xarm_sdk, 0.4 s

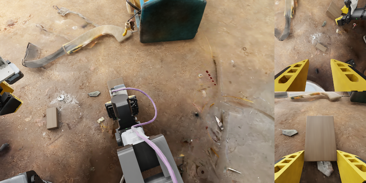R 389 42 26, 69 39 -61, 51 -86 3, 69. L 234 302 245, 35 -21 -91, -49 -87 1, 48. Camera 101 -106 744, 43 12 -89, 26 -97 0
right.set_servo_cartesian([389.2, 41.7, 25.7, 177.4, -52.6, 32.9])
right.set_gripper_position(634)
left.set_servo_cartesian([234.0, 302.1, 244.5, 179.3, -24.4, -29.3])
left.set_gripper_position(438)

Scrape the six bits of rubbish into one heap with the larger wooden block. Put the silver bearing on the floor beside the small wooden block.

right.set_servo_cartesian([319.9, -0.8, 9.6, 176.2, -48.3, 33.0])
right.set_gripper_position(255)
left.set_servo_cartesian([234.0, 302.1, 244.6, 179.3, -24.4, -29.3])
left.set_gripper_position(443)
